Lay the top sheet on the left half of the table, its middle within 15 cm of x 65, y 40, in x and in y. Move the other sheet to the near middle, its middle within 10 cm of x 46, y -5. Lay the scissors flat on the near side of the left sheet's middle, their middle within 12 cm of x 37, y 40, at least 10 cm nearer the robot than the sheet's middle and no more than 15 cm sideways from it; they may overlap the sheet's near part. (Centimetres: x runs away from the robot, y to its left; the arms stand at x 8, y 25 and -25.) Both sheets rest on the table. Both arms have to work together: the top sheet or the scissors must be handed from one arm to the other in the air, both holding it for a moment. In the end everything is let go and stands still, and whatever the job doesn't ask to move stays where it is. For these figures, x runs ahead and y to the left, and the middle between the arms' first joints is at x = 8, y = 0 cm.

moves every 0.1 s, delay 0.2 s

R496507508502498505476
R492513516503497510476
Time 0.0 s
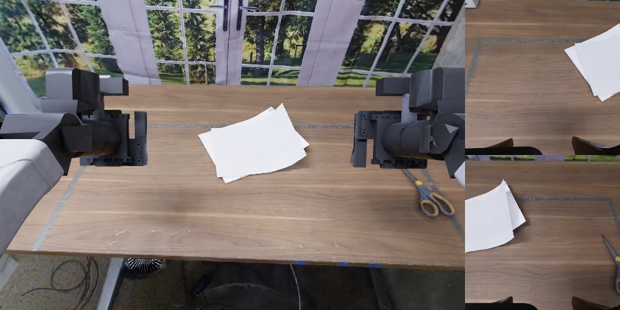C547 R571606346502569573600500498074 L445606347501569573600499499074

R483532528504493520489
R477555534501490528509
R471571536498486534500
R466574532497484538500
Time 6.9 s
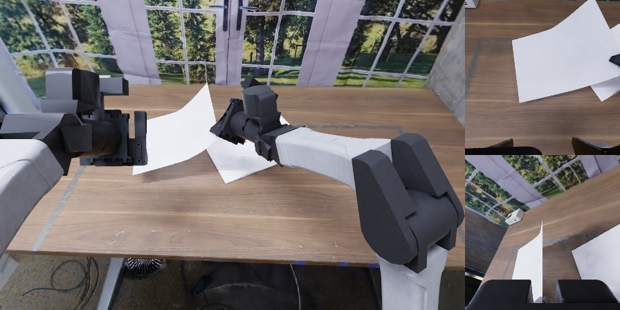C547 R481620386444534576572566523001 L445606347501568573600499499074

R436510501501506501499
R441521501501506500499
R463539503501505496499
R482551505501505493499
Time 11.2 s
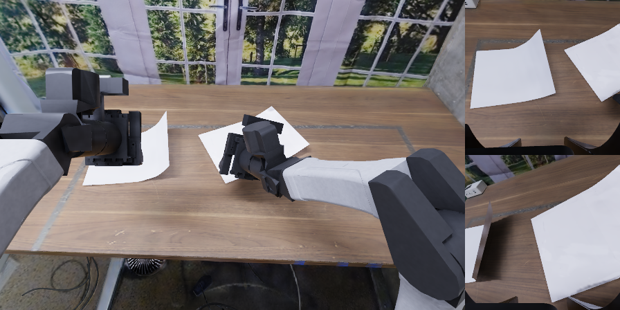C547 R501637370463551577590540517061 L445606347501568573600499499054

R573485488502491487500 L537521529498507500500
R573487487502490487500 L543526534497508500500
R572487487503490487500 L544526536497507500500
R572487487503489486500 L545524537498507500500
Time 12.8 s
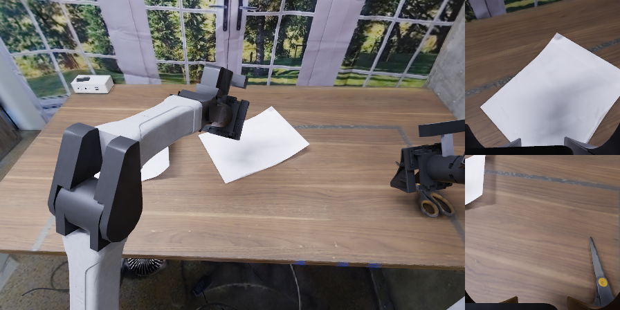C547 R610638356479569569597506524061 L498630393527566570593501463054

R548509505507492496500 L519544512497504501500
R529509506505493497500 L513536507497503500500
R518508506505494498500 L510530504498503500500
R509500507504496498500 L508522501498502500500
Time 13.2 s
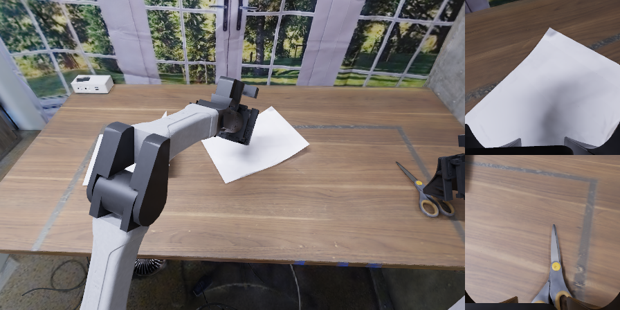C547 R628643355478568570596505526061 L504641399530567568591501460054

R505494507504497498500 L506518499498502500500
R505491508504498498500 L506518497497502501500
R504491507504498498500 L505518497497502501500
R505491507503498498500 L505519496496502501500
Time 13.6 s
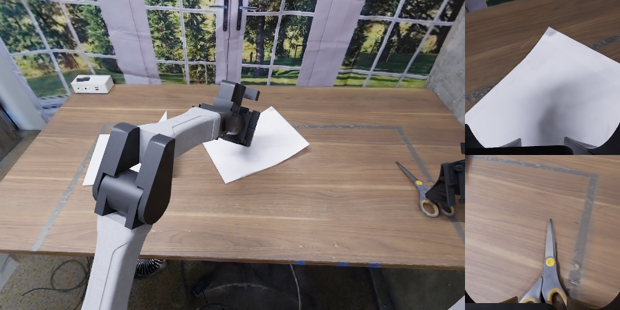C547 R632647355475567570595505530061 L505643401530566569591501459054

R505491507503499498500 L505519496496502501500
R504493505 L505516496497502501500
R500498502 L503511497
R500499501 L502503498
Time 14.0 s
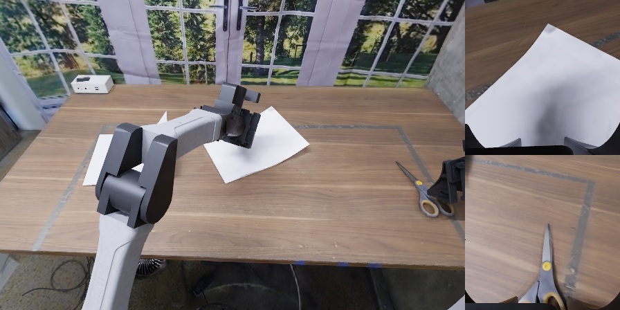C547 R633645357475566571595502531061 L506646401530567568591501459054

L500501499
hold
hold
L499506500
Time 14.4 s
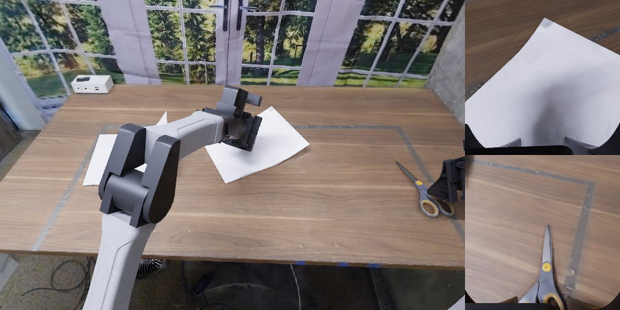C547 R633645357475565572595502531061 L507648400531568567591500457054

L499512500
L499522500
L498533497
L496536485496500502500
L496534475495500502500
L498524457495500502500
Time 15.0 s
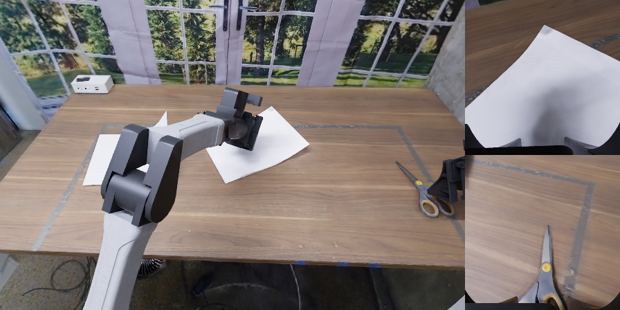C547 R633645357475565572595502531061 L508650402532565569590500457054

L501509445
R499503504 L501508430495499502500
R499506507 L501508428496498502500
R497511511 L499509429496497502500
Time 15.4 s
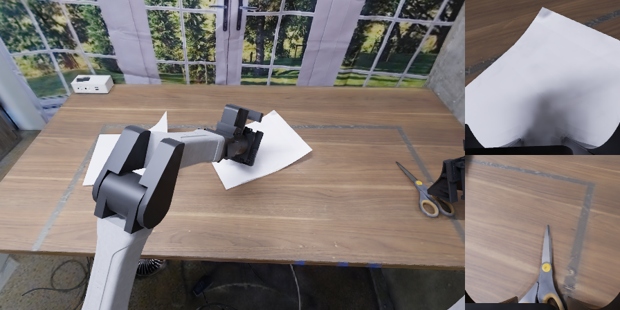C547 R633645357475565572595502531061 L509655391534565568589500455054

R496517512 L495509430496496502500
R494521514498499502500 L494509431497495502500
R492522516498499502500 L493509431497495502500
R492520513 L492502437497495502500
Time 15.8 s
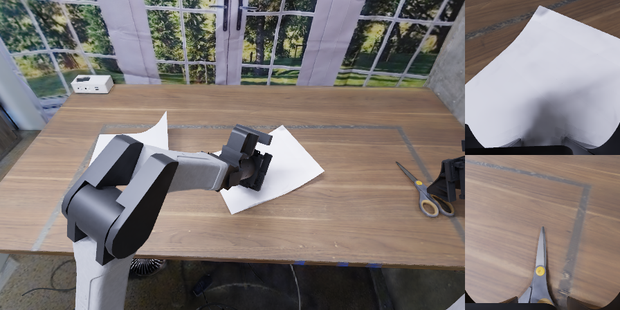C547 R634647360476564573595500531061 L513655370536566567588500453054

R493517509 L491496443497494501500
R494514505 L489482464498494501500
R494514503497500501500 L489469482499494500500
R493514502496500501500 L491465498502494499500
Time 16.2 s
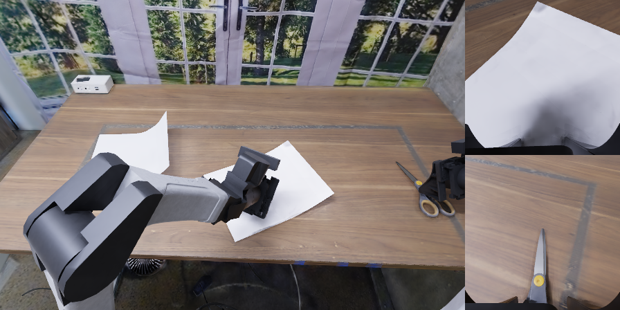C547 R634652364475563573595500532061 L514655352535567565588500452054

R493514501497500501500 L495464505504495497500
R493511501497500500500 L499468509505495496500
R493509500497500501500 L499474508505496496500
R492510498496500501500 L499479507505496496500
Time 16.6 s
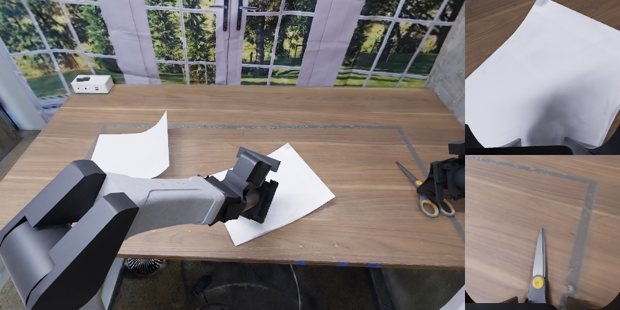C547 R634654365475563574595500532061 L512651346532572562588501453054

R492510498496500501500 L498481506504496497500
R492510498496500501500 L498481506504496497500
R493509498497500502500 L498480506505496497500
R495508497497500502500 L499482506504496497500
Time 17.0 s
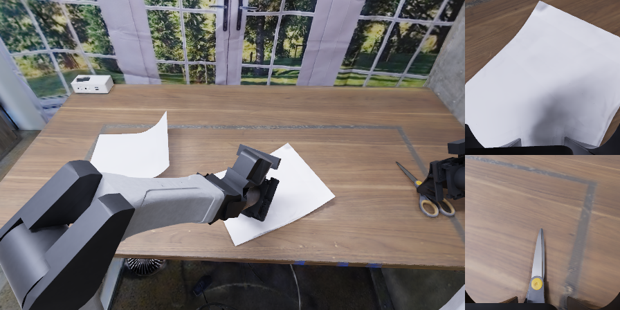C547 R633654365476564573595500532061 L512650346532571563589501454054

R497507496 L499489505503497498500
R498504497 L499496503
R498502498
R498502498
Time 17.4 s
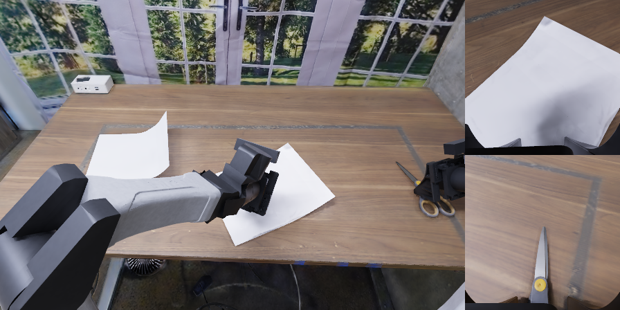C547 R632655365475565572595501532061 L512645348532568566590501456054

R498502498
R498502498
R498502498
R498502498
R498502498
R498502498
R498502498
R498502499
R499500499500500500460
R498499499500500500460
R498499499500500501460
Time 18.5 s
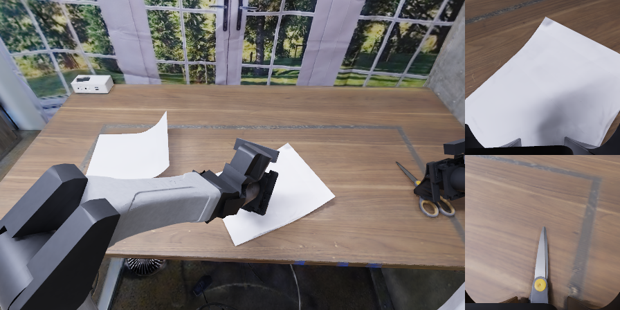C547 R633656365475565572595501532054 L512645348531568567590501457054

R498499499500500501472 L500502499
R498499499500500501474 L500502499
R498499499500500501474 L499502499
R498499499500500501474 L499502499
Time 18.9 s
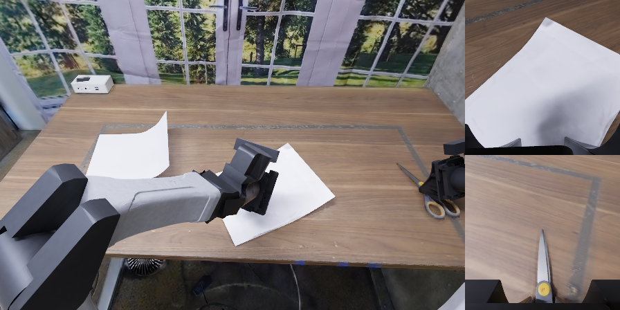C547 R633655365476565572595500532027 L512644348531568567590501457054

L499502499
L499502499
L499502499
R500500500500500500477 L500502498
R500500500500500500477 L500502498
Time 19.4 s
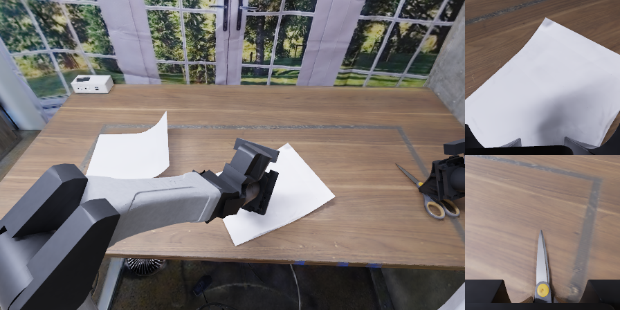C547 R632655365475565572595501532024 L512644348531567567590501457054

R500500500500500500477 L499502499
L499502499
L499502499
L499502499
L499502499
L499501499
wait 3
R497488498500498500490
R494476495500495500490
R484452493501490498490
R481429496505485494490
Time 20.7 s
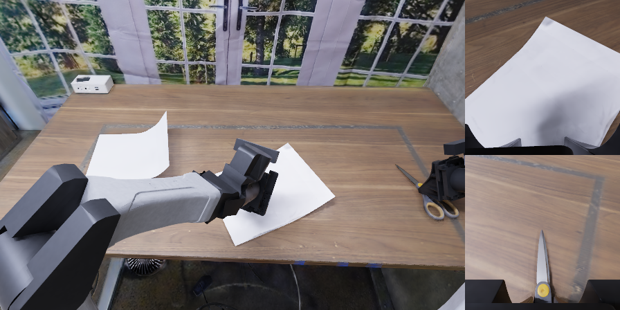C547 R630655363473566570594505532023 L512645348531568567590501457054

R471417502511477491479 L499497499500505499500
R465409512519471487479 L498493499500509498500
R452422514523467487479 L497484498502517497500
R441441512522467489490 L496476500503523495500
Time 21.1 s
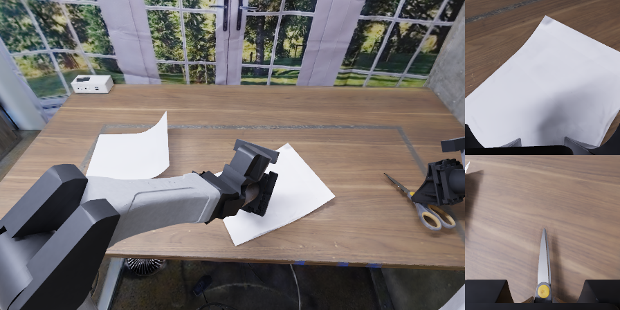C547 R616646352456571555588521543021 L512645347532568566590501456054

R434458507519467492490 L497472498504529495500
R428469501516468495490 L498472496504534495500
R427474499515469496490 L499474492503537495500
R426474499515470497490 L500473491504538494500
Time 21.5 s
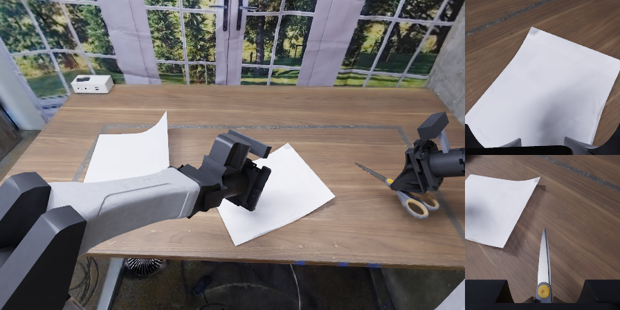C547 R597634351443568546572513568021 L509639348545565561582498442054

R426472498515471498490 L503467494505538493500
R425473498514471499490 L505457498508539491500
R424474498513472500490 L507450502510539488500
R423475498513472501490 L506451503511539488500
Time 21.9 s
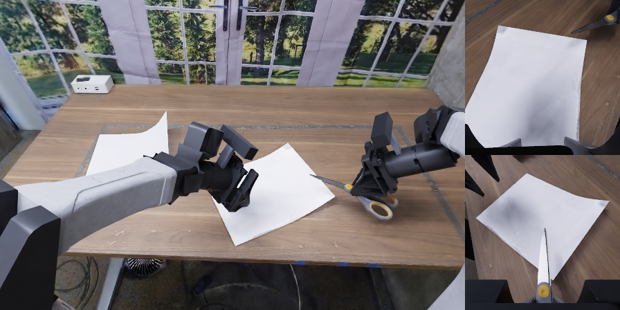C547 R567632346430567524542512590021 L504635344565566538555493417054

R423476500512478502490 L505457503511538488500
R424477503511485502490 L505464505511537488500
R433477507510493503490 L505472507510531489500
R443478507507499503490 L506475509511527490500
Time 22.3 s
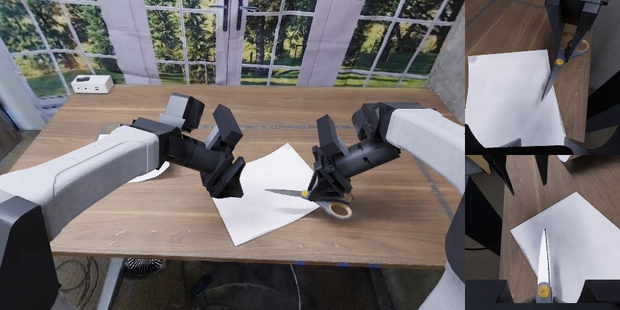C547 R540630341426567503512509599021 L503623341580559513523490403054

R463480508505503502490 L512490511511518492500
R475480509505504501490 L519504513511511493500
R488480510506504501490 L521518510506505496500
R494480511507503502490 L521529502
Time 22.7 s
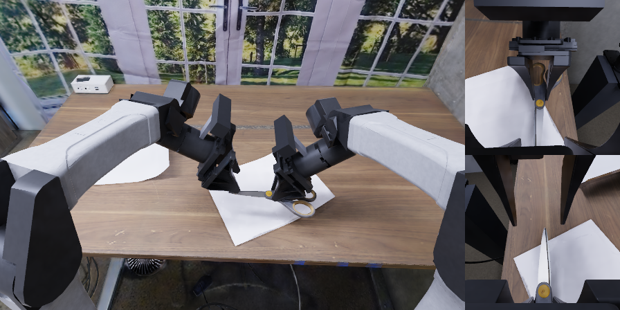C547 R521630340425566499506507600021 L504617342585552497499496400054

R497480512508502502490 L517532495495502501500
R497480512509501503490 L512528496493500502500
R497479512510500503490 L506519498494499502500
R497479512510500503490 L504514500496499502500
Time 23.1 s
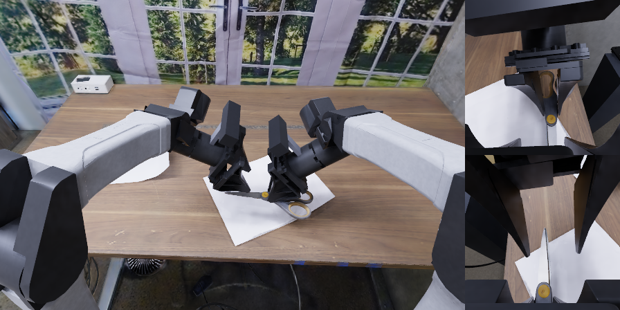C547 R520630340426567500509510599021 L509621344587549497495504400054

R498481510508500503490 L503513500496499502500
R498485508507500502490 L502512500496499502500
R498490507504500501490 L502512500496499502500
R499493505 L502512501497499502500
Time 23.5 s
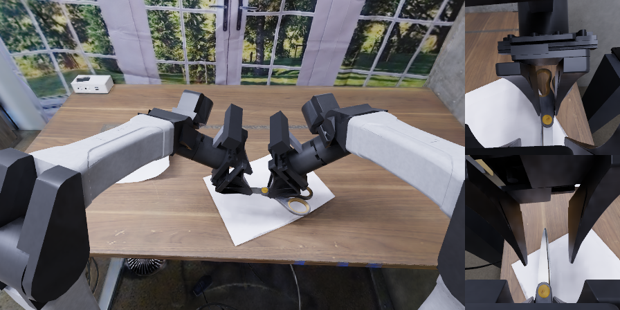C547 R520627341425566503509505599021 L510623343587549497495502400054

R499494504 L501510501497500502500
R499497503 L500507500
R500499501 L500503501
R500500500 L500499501
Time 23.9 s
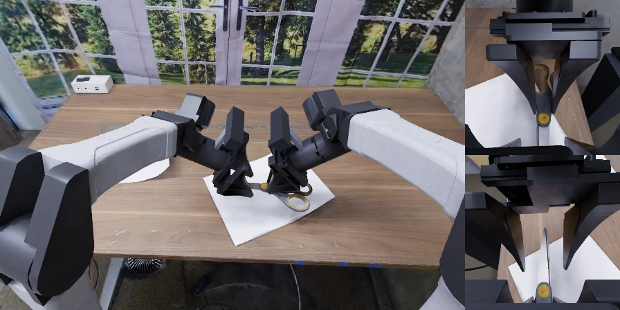C547 R519625343424565505509502600021 L511625343587550496495500400054

L500498501
L500497501
L500497501
L501497502
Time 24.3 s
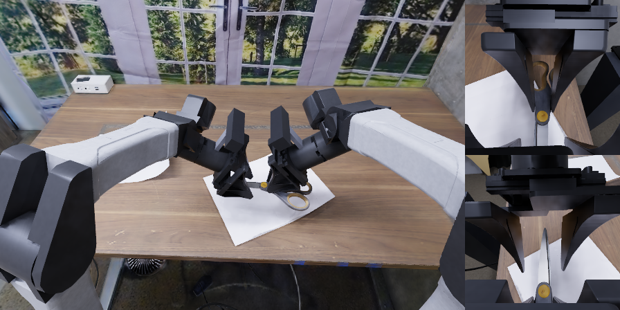C547 R519625343424565506509502600021 L511627343586551495495498400054

L501497502
L501497502
L501497502
L501497502
L501497502502500499460
L501497502501500499460
L501497502501500500461
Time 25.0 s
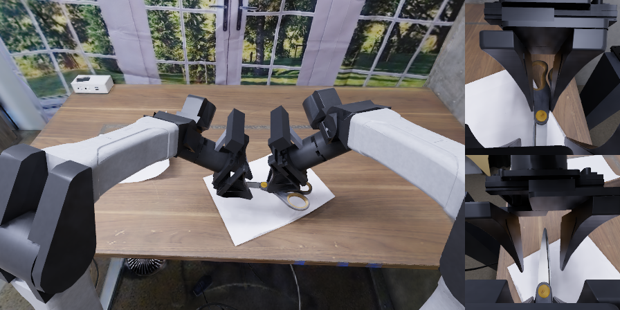C547 R519625343424565506509502600021 L511627343586551495495498400047

L501497501501500500482
L501497500500500499487
L501498499500500499487
L501498499500500499487
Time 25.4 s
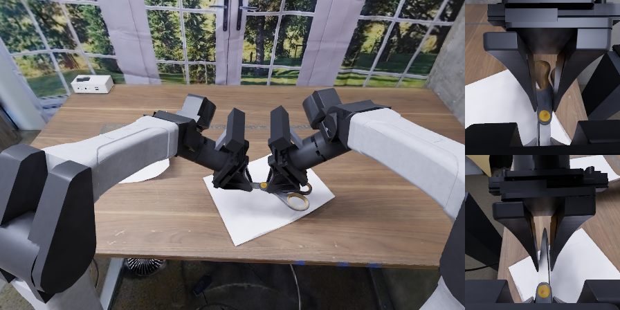C547 R519625343424565505509502600021 L511626344586551496496499400014

L501498499
L501498499
L501498499
L501498499
L501498499
L501498499
L501498499
L501498498
L501498498
L501499498
L501499498
L500499498
L500499498
L500499498
R500501500500500500540 L500499498
R500501500500500500540 L500499498
R503489499500500500535 L500499498
R507478499500500500513 L498501500
R524463499501507501500 L483504500502497502490
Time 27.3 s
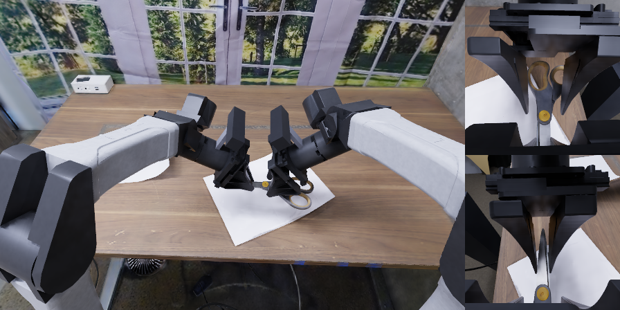C547 R519625343424565506509502600055 L511626343587550495496498400014

R540454503504515502500 L469505499502494502490
R559458500505526503500 L444509496502488502490
R567463498505532503500 L424511499502483503490
R562476492501531503500 L414513498502481503490
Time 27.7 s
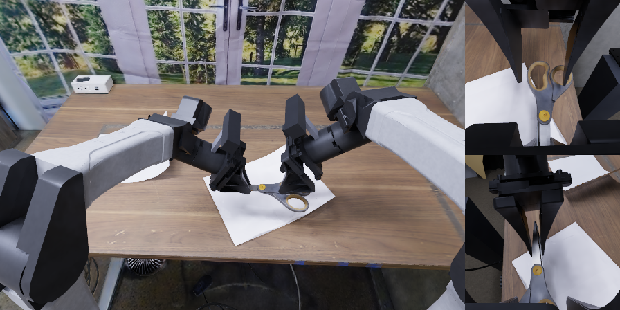C547 R528616343425565512519503598060 L507626341587550497499497400014

R554490490497528503500 L415513497502482503490
R537500492496520502500 L416515495502483503490
R526503493496515502500 L417515495503483503490
R513503495497508501500 L417515495504484503490
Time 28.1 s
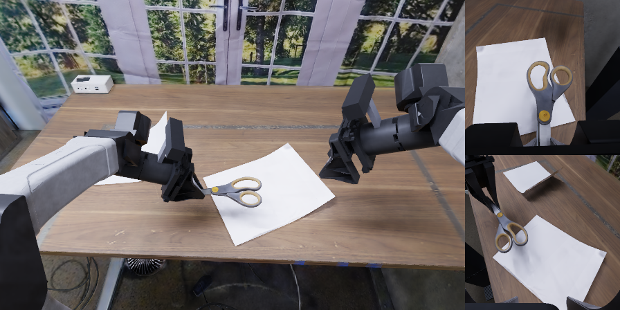C547 R548606343432562540550498587060 L479628340584551517523494403014

R507504495497504501500 L417514494505485504490
R503504496 L417514494506486504490
R502504496 L416516495505486505490
R502504496 L416522497504485505490
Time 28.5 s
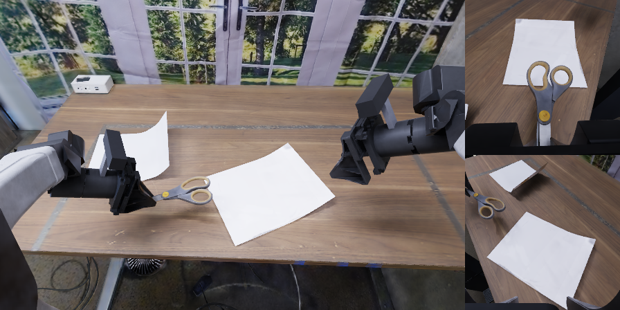C547 R553605342436562545557500582060 L455631337578553534544493410014

R502504496 L415524500505484506490
R501504496 L422536500504490506490
R500502496 L430548498502496505490
R500501497 L452549498502501504490
